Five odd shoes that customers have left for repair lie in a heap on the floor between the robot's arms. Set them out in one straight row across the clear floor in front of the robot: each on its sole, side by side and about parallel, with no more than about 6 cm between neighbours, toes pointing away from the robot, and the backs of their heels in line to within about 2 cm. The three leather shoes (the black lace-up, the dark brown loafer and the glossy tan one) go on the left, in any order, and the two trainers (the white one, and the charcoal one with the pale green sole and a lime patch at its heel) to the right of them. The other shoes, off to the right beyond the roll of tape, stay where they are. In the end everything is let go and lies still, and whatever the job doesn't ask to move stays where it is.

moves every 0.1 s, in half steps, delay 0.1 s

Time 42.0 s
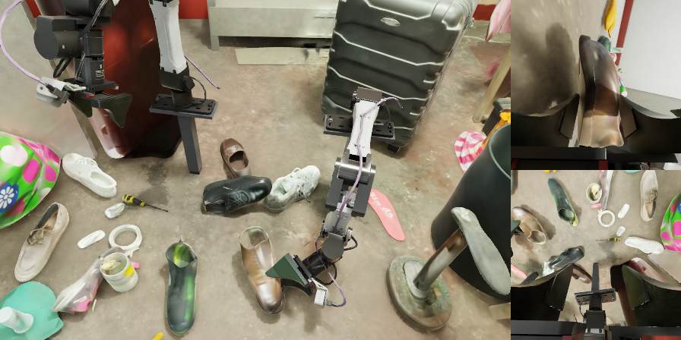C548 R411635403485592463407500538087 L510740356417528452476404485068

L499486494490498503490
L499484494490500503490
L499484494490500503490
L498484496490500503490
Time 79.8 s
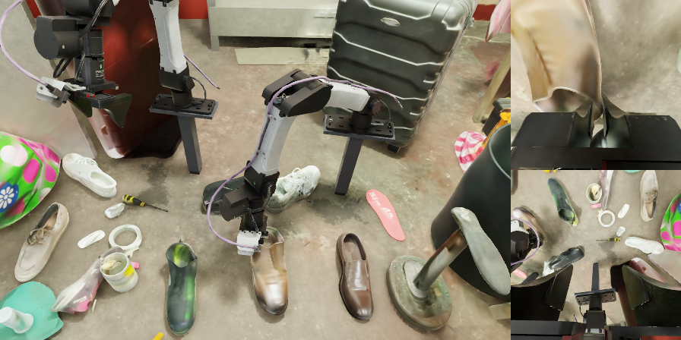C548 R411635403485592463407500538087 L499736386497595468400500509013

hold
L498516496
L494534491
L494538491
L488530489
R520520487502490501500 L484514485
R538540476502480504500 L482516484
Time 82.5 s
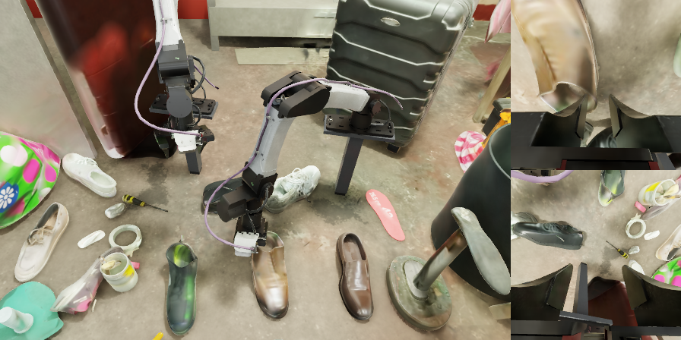C548 R452678417502594465407488464087 L496735384496594466400500510037

R535542497491476508500 L541416509518498496540
R547556508496468509500 L557404511525500497535
R532542504497476508500 L539418512523500500511
R529536505494478508500 L540420513528502503507
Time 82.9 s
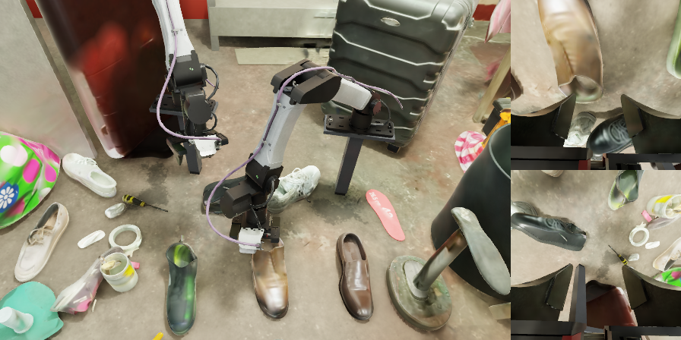C548 R458684419504593465413486453087 L500727382498595468400501508080

R532534504492476507500 L550426523534504505500
R542544514494468508500 L567422528541504506500
R526536512497476508500 L556430525534502505500
R527530511494476508500 L552426524531502509500
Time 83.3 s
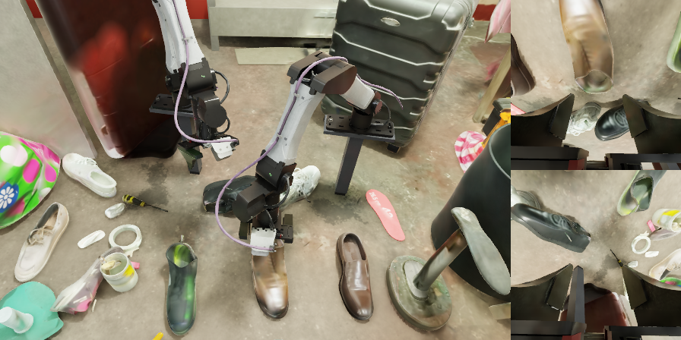C548 R465690422507594466421485440087 L508717378497597478400499507086

R530528510492474507500 L551424532533504510500
R537536521494468508500 L560414533536504512500
R522530517497476508500 L545426529529504512500
R522526514495476506500 L548422526526502512500
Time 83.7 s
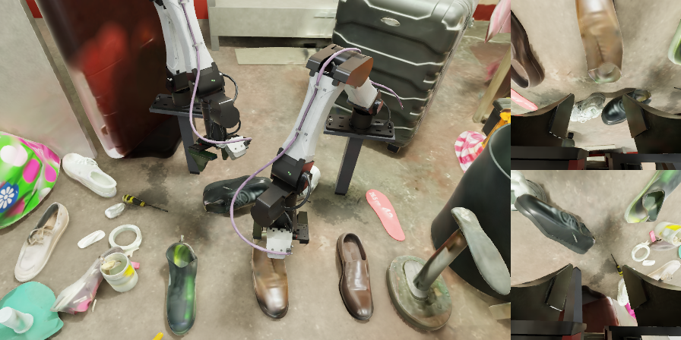C548 R470694425510594466430483431087 L515710377495599486400496506086

R525526517494474508500 L547420534524504511500
R531532526494468508500 L555410534526502512500
R519526522497476508500 L543422533522502511500
R517526518495476506500 L545420529517500511500
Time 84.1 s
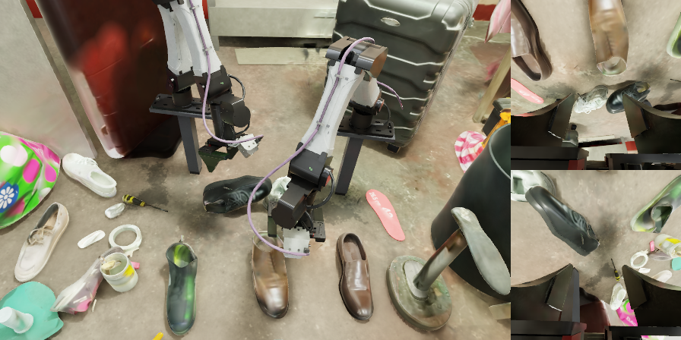C548 R475698429513594468442481421087 L524700375491599492400491504086

R522526517494474508500 L546420532516502512500
R527534528494468508500 L552410534516500512500
R516526522495476506500 L541422531513500510500
R514528518495476506500 L543422530510500510500
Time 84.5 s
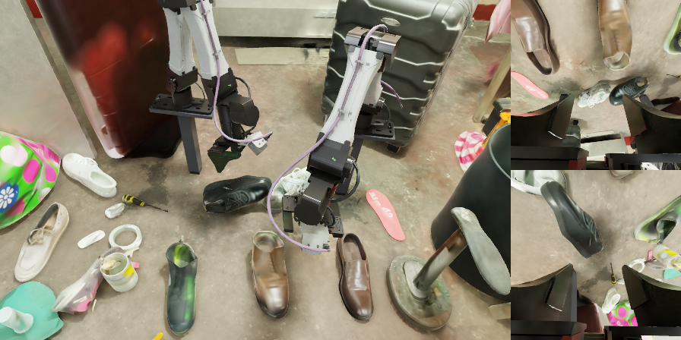C548 R480702434516594470454480413087 L532691373488599493401489503086

R519530517492474507500 L543422535510502507500
R523538525494468508500 L553414536510500507500
R515528519495474506500 L542426534508500509500
R513540510494478505500 L543426535505500506500
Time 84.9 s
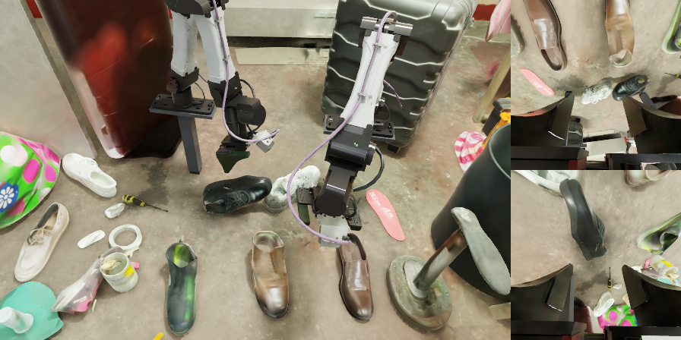C548 R484707438517594472467479408087 L540682371488599491401488501086

R514554505492478504500 L545424537504500505500
R517572511494474505500 L553418536502500504500
R516552502493478502500 L545430534
R519522492491486498500 L546430532502500501500
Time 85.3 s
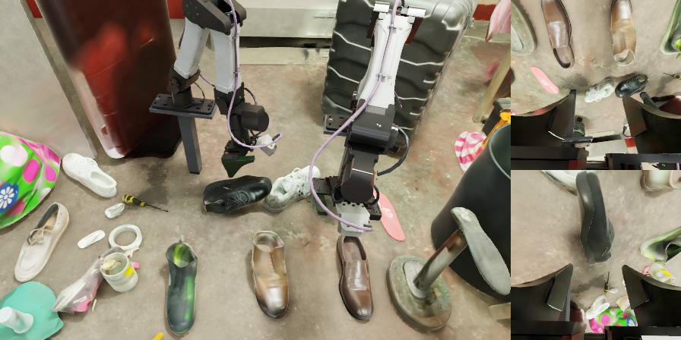C548 R484716441516596475478479405087 L547673371488598487401488500086

R522502484489492494500 L547430531498500499500
R518498486491494496500 L556418525494498498500
R510500490494496498500 L544426521493498500500
R506500492494496501500 L546424515491500496500
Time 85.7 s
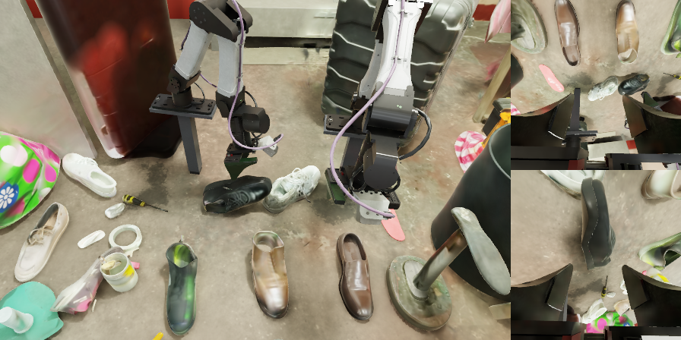C548 R486718441519595474481477405087 L555666371489598483401488499086

R503500492 L548422506488500493500
R502502494 L557412501483500492500
L546422502485498494500
L546418505485500494500
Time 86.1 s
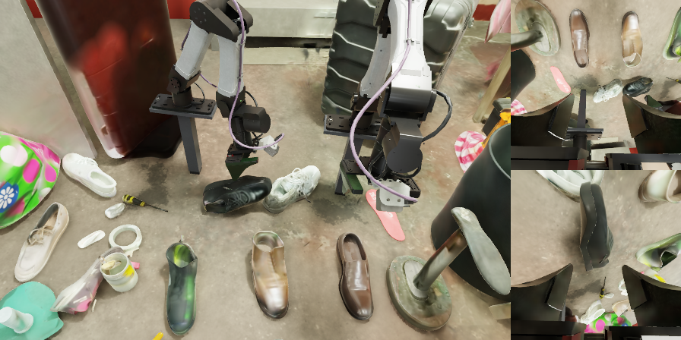C548 R487718440519594472482476405087 L562657369492597476400492499086

L546418505485500494500
L554414506483500492500
L545422507485500494500
L538430519488500496500
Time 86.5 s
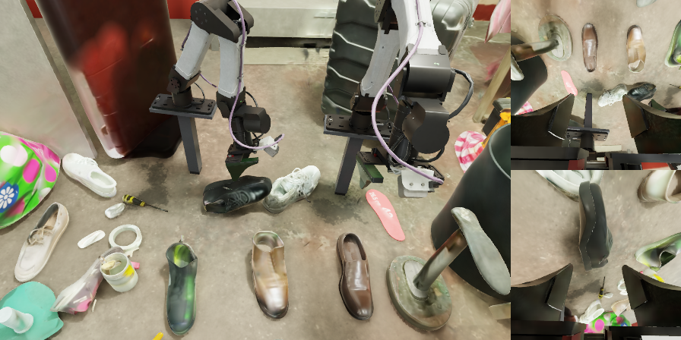C548 R487718439519594472483475405087 L570649366497595468400496498086

L531440529492500497500
L529444535
L526446532494500498500
L518448529493500500500
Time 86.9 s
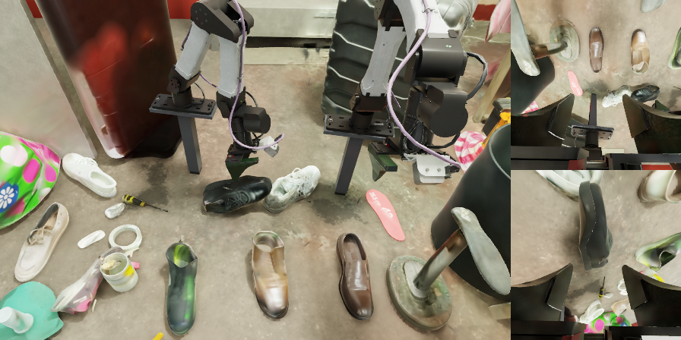C548 R487718439519594472483475405087 L575643368500594465400499498086

L517454528
L512456527
L512458524
L511458526494500501500
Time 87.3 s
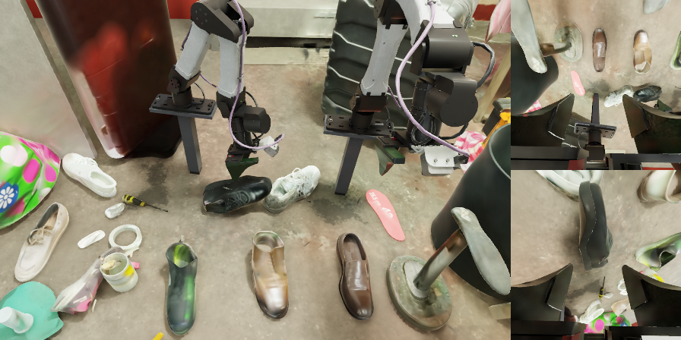C548 R487718439519594472483475405087 L578640369501593464400500498086

L511458526494500501500
L506460525494502501500
L503466522
L500470520
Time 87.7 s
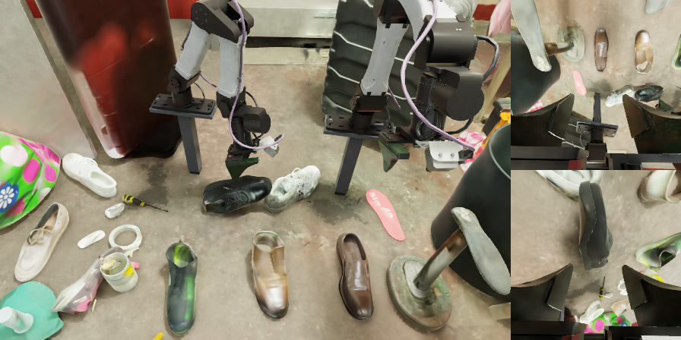C548 R487718439519594472483475405087 L580639370502593463400501498086

L498470519
L498470519
L498470519
L498474516
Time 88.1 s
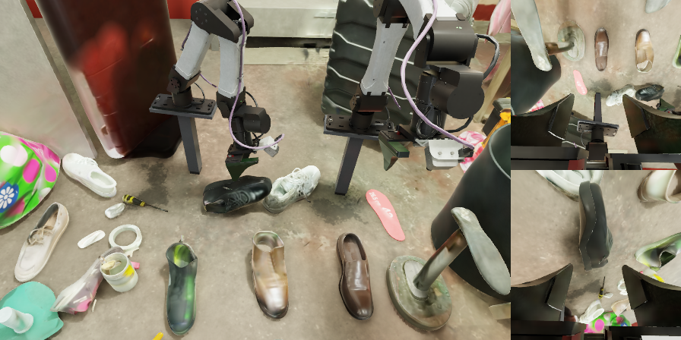C548 R487718439519594472483475405087 L580638370502593463400501499086

L497484510
L496496505
L496504502
L497504500
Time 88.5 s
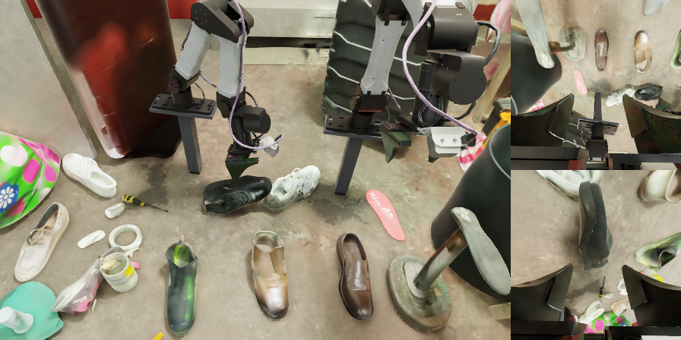C548 R487718439519594472483475405087 L580634372502592461400501498086

L497504498
L498504496
L498504496
L498504496
L498504496
L500504497
L500502497
L500502497
L497502498
L497502498
L497502498
L497502498
L497502498
hold
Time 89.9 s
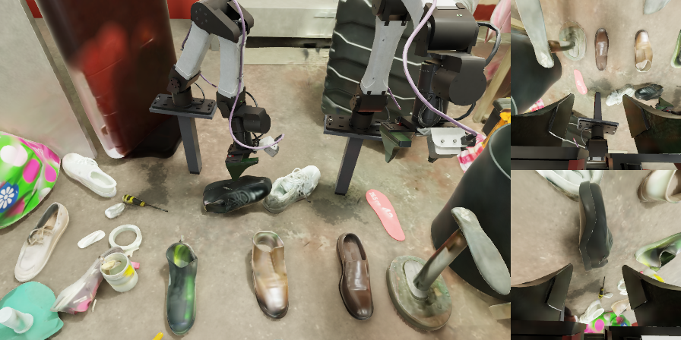C548 R487718439519594472483475405087 L580635372502592461400501498086

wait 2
R492506494503502492500
R488514486505502486500
R489530484505500486500
R492544487504498491500
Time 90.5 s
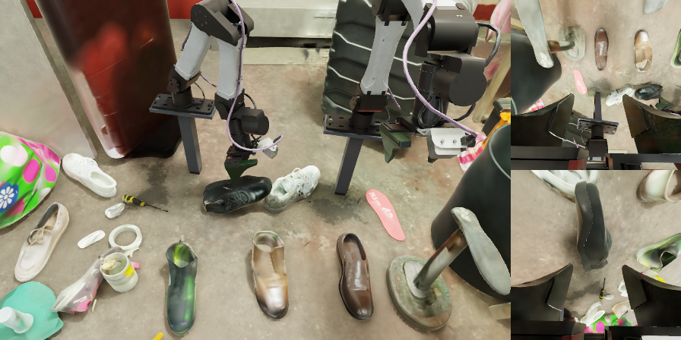C548 R487718438520594472481475405087 L580635372501592461400501498086

R506550489503496492500
R518548483499496492500
R527544475497496488500
R523544473496498489500
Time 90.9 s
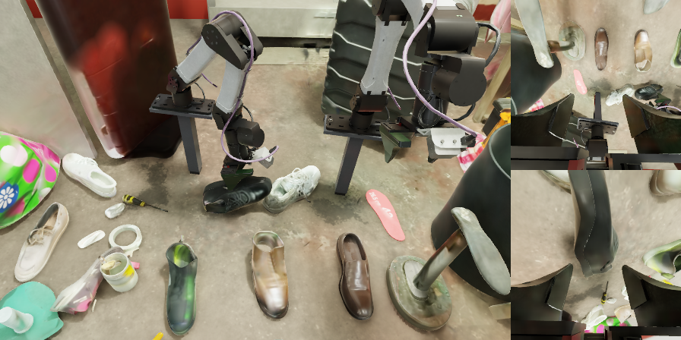C548 R484728438519595475481479404087 L580635372501592461400501498086

R517546475497498490500
R515548477497498490500
R515538481497498490500
R513530482498500493500
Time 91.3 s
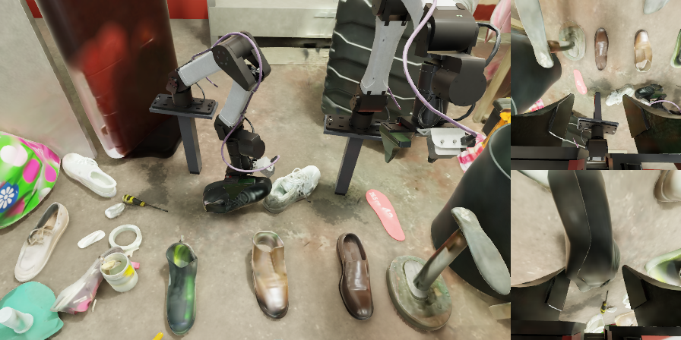C548 R485737435521595475481479404087 L580635372501592461400501498086

R512512487498500493500
R510504490498500493500
R504498495499500494460
R500500497501500496460
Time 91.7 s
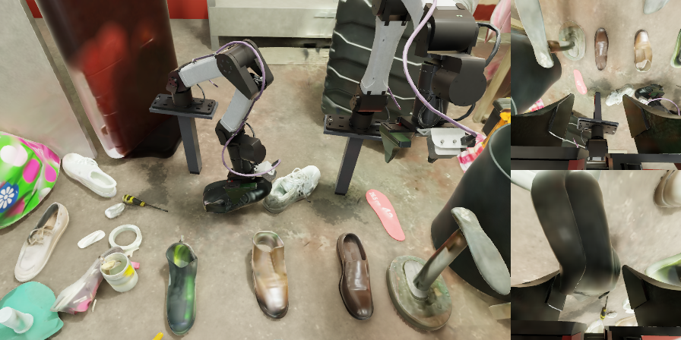C548 R487739433522594473481477404080 L580635372501592461400501498086

R500500500502500497460
R500500500502500497460
R500500500502500497460
R499500502502500497460
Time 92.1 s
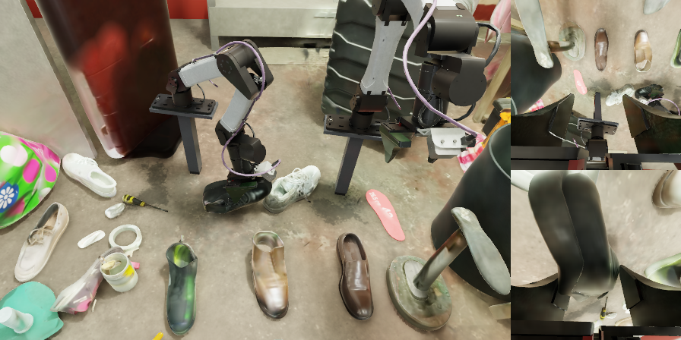C548 R487739433522594473481477405075 L580635372501592461400501498086

R498480489
R500458477
R501422458
R509388439
R513364427
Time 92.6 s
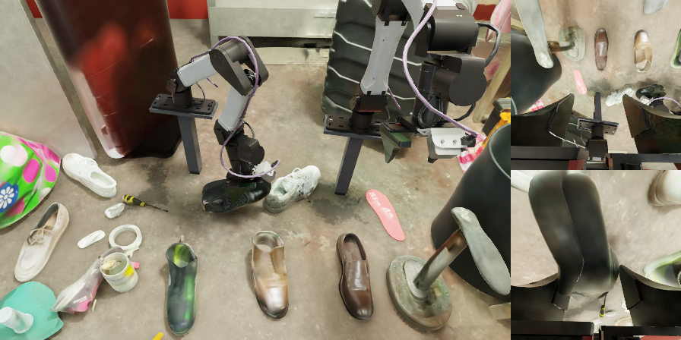C548 R486735430523594475479479404075 L580635372501592461400501498086

R504364432
R496408462504494505490
R490452490505494506490
R487484510508494506490
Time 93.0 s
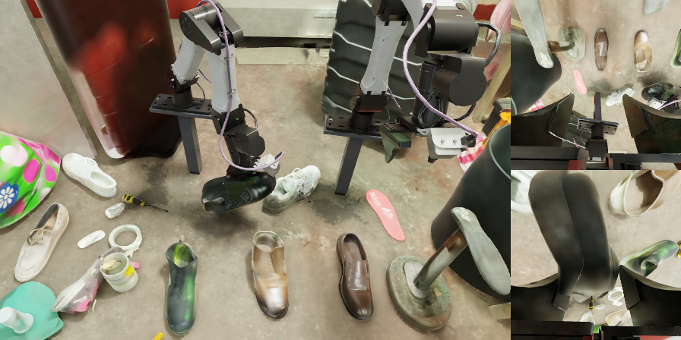C548 R489717418526592470478476406075 L580635372501592461400501498086

R489490514506496505490
R498486503
R502484497
R505482494
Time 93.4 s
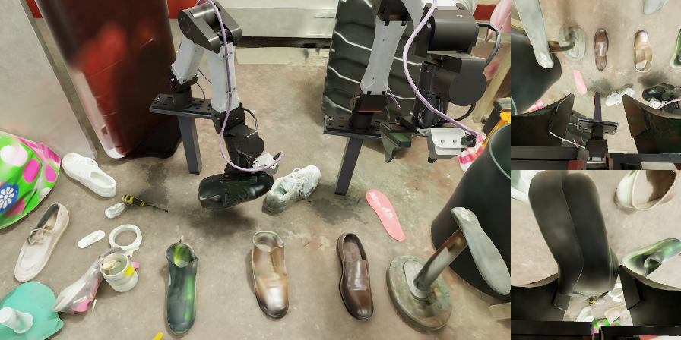C548 R487717420522594475480479404075 L580635372501592461400501498086

R506484492
R506488495
R502494497
hold
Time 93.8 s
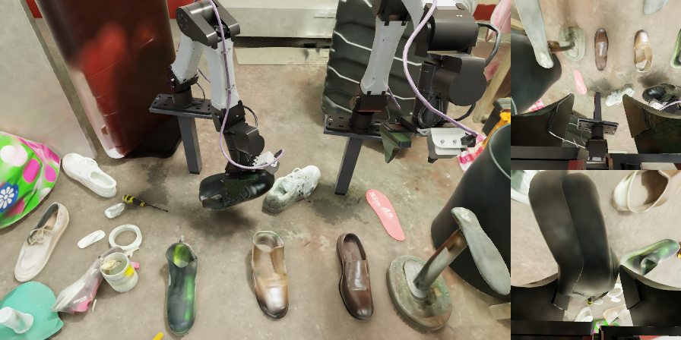C548 R488715419524594474481478404075 L580635372501592461400501498086

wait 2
R498512516497500508490
R497522530492502517490
R495522536481502521490
R489522532470504523490
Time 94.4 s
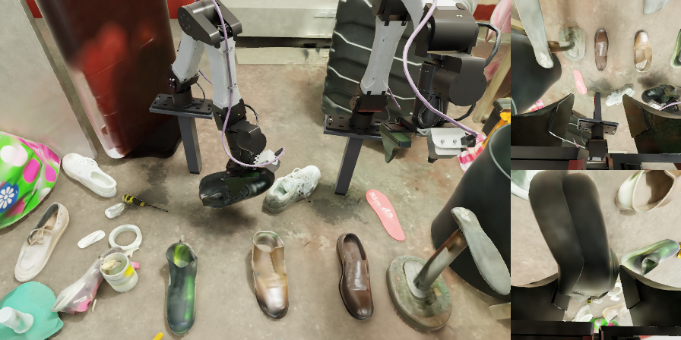C548 R488716423522594474484477404075 L580635372501592461400501498086

R481530525461508525490
R480534520453510525490
R481534525448512526490
R477528533445514523490
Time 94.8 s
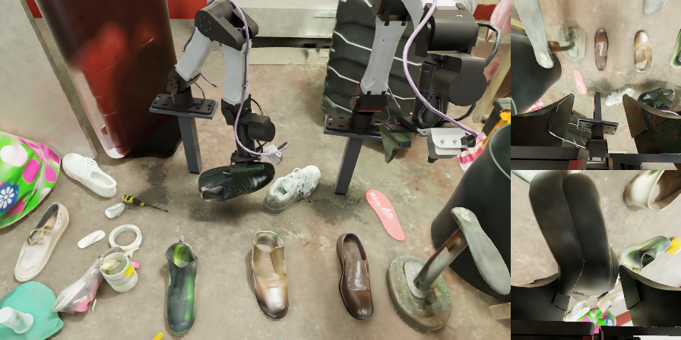C548 R488720431512592463494464407075 L580635372501592461400501498086

R465514536442516524490
R449504537441518525490
R442500526437518523490
R437502520436514522490
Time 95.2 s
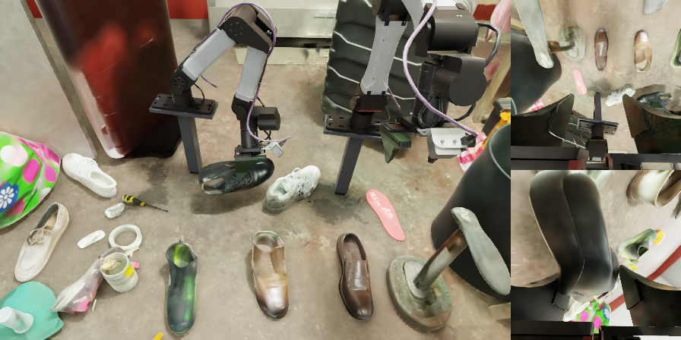C548 R488724442505584446500446416075 L580635372501592461400501498086

R439514504445514519490
R441518488455512519490
R447516477464512515490
R449512474468508516490
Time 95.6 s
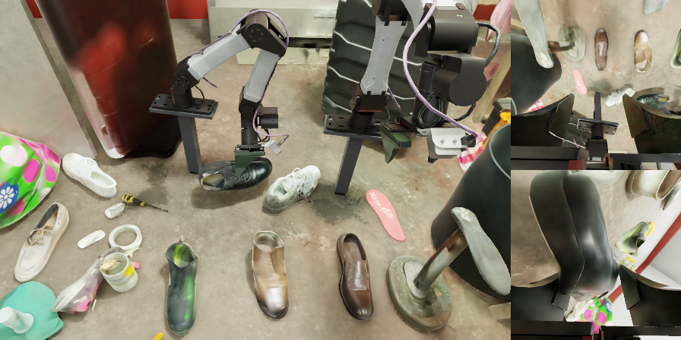C548 R486729447501575434500434425075 L580635372501592461400501498086

R450508477469506517490
R453506479472502517490
R457504480474500518490
R457504480475500516490
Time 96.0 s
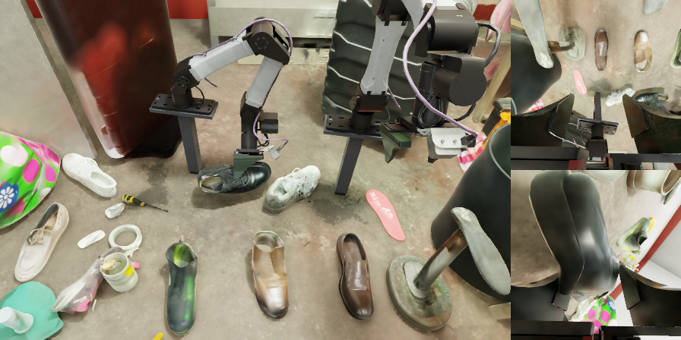C548 R485733446499573431498431427075 L580635372501592461400501498086

R459504479475500516490
R456502479475500516490
R459496479475500516490
R460490480475500513490
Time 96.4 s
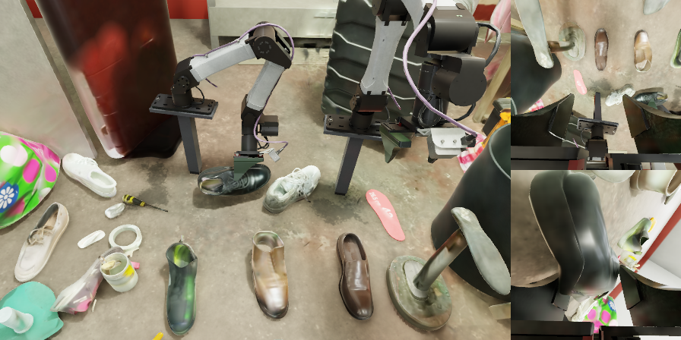C548 R485735447498572431498430428075 L580635372501592461400501498086

R463488479475500513490
R459486479476500515490
R459488479478500516490
R460486480479500514490
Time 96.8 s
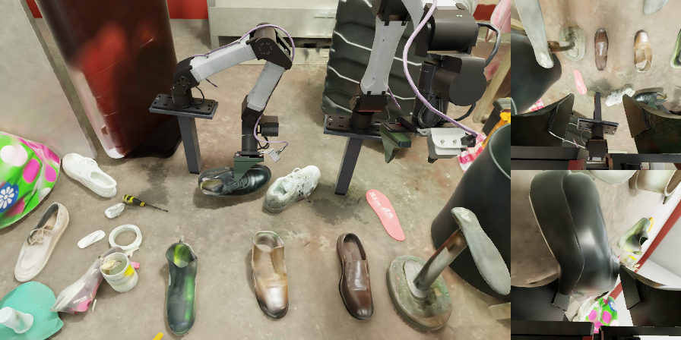C548 R485736446498570429498429430075 L580635372501592461400501498086

R471484483483498512490
R482482487486498509490
R487484490490498507490
R488490493492500507490
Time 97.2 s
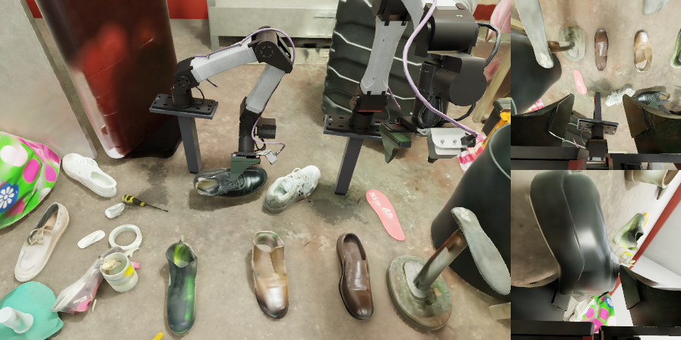C548 R482735445496566425501425434075 L580635372501592461400501498086

R491494496
R491498498
hold
hold
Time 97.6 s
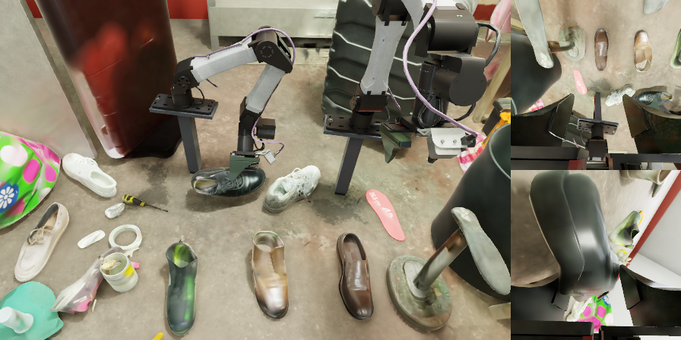C548 R480734444494563423503423436075 L580635372501592461400501498086

hold
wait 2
R503516502
R503532502
R505546504
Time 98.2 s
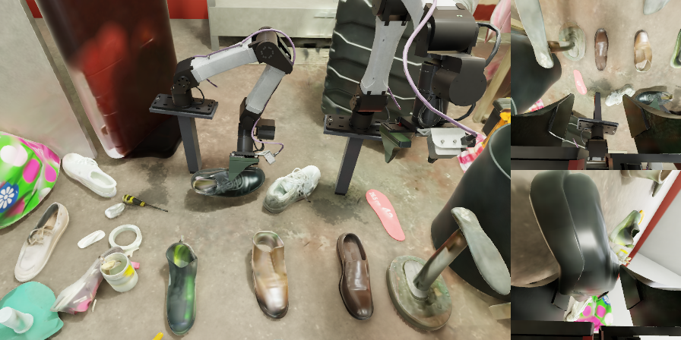C548 R480735444494563423503423437075 L580635372501592461400501498086

R508548503
R512540504
R516532502503498492490
R518526503502498491490
